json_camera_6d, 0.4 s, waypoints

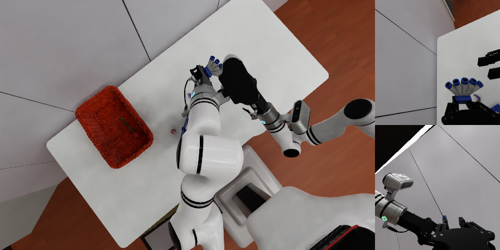R 136 -135 510, -67 -63 -39, 44 -76 47, 29. L 45 -146 529, 7 -59 81, 57 68 45, 22. Camera 825, 0 -9 -100
{"right": {"position": [0.136, -0.135, 0.510], "rotation": [0.597, -0.142, -0.790, 0.440, -0.765, 0.471], "gripper": 0.029}, "left": {"position": [0.045, -0.146, 0.529], "rotation": [0.818, -0.431, -0.382, 0.572, 0.684, 0.452], "gripper": 0.022}}

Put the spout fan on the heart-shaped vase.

{"right": {"position": [0.136, -0.135, 0.510], "rotation": [0.597, -0.142, -0.790, 0.440, -0.765, 0.470], "gripper": 0.028}, "left": {"position": [0.061, -0.155, 0.521], "rotation": [0.772, -0.475, -0.422, 0.631, 0.656, 0.415], "gripper": 0.000}}
